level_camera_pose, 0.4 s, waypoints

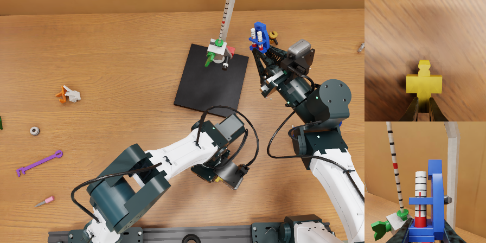R 174 590 364, -58 -5 81, 81 5 58, 25. L 92 899 150, 17 97 -18, -58 -5 -81, 11. Camera 928, 0 95 32, 100 0 0
R543647341442495581581505558025 L523725288517597482442495419011

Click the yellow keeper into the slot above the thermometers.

R543647341442495581581505558000 L522705294529595489457503410000
